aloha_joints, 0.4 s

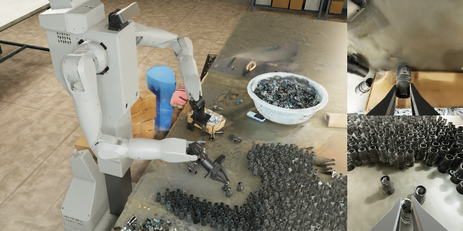R joints -8 -4 17 84 -23 -21 -36, 693 -162 58, 86 -25 -45, -29 -96 -3, 14. L joints 52 53 -88 -108 -43 42 83, 459 242 48, 12 32 -94, -93 36 1, 19. Camera 899 -1446 1310, -29 77 -56, 94 35 0
[0.910, 0.925, -1.531, -1.885, -0.744, 0.728, 1.446, 0.21, -0.137, -0.076, 0.297, 1.470, -0.405, -0.375, -0.635, 0.16]

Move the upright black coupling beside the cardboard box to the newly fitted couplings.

[0.930, 0.939, -1.527, -1.912, -0.746, 0.730, 1.469, 0.17, -0.140, -0.077, 0.296, 1.463, -0.406, -0.380, -0.635, 0.11]
